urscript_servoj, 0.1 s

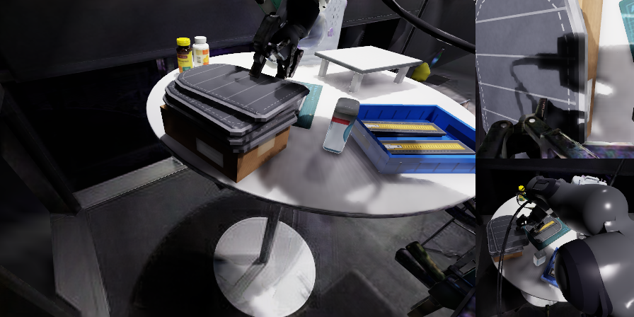R joints 10 35 -3 -94 43 118 151, 646 209 96, -12 54 -83, 20 -81 -55, 86. Camera 289 508 273, 64 -44 -63, -54 -84 4
servoj([0.1686, 0.6049, -0.0445, -1.6405, 0.7478, 2.0558, 2.6393])
rq_move(6)

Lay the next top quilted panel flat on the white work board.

servoj([0.1674, 0.6258, -0.0463, -1.6076, 0.7403, 2.0275, 2.6463])
